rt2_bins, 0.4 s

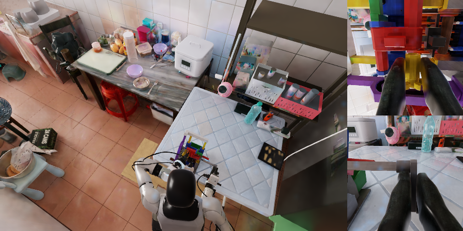R 245 -208 112, 93 -36 1, -36 -93 -1, 7. L 295 -29 144, 73 -48 -49, -46 20 -87, 17. Camera -139 36 1199, 57 3 -82, 8 -100 2

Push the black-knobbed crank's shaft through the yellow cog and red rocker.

0 131 137 128 128 128 128 255 130 124 125 128 128 127 255
